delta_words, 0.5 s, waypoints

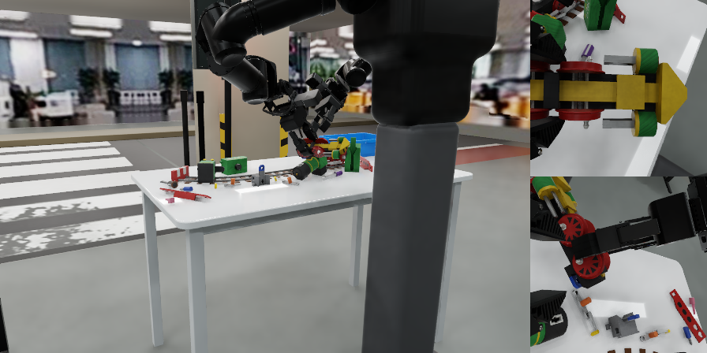R 182 164 1396, -39 59 -71, -58 44 69, 53. L 162 210 1309, 54 78 31, -37 56 -74, 54. Camera 344, 0 23 97, 100 0 0

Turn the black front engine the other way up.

R right 0 tipaway 0 close 2 L left 25 up 26 away 5 tipaway 19 cw 12 tipright 1 close 41
